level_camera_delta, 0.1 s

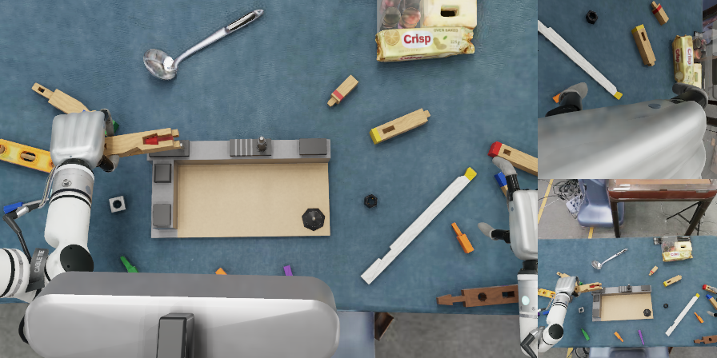R 375 949 118, -34 81 48, 7 -49 87, 106, tips 1 72 142, -5 164 144, -17 78 93, -35 75 87, -51 83 81. L -273 970 209, 32 94 6, -17 -1 99, 31, tips -1 89 122, 19 118 150, 18 80 75, 34 84 73, 51 87 68. Camera 1136, 0 99 15, 100 0 0

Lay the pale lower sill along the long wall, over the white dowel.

Rt500500500 L522501507500504499469t500500501i500501500
